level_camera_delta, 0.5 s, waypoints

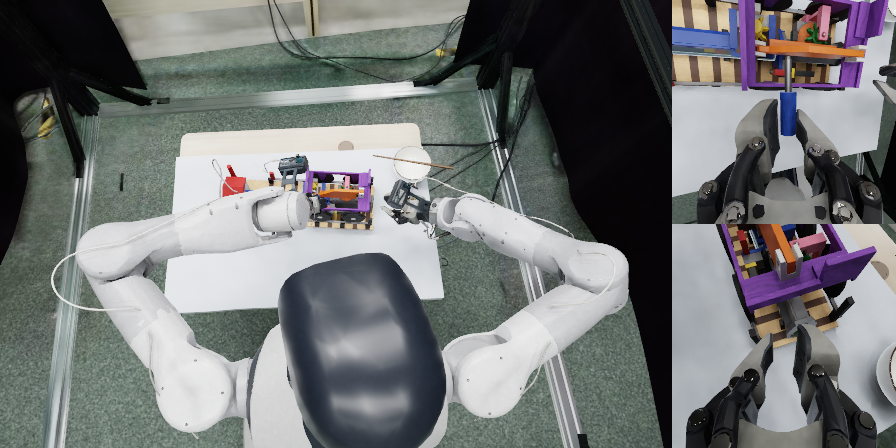R 140 1111 452, -79 51 35, 39 -2 92, 18. L -48 1028 424, 26 85 45, 95 -30 2, 14. Camera 1235, 0 94 34, 100 0 0

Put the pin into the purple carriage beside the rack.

R500500500500500500500 L615514490504504493486
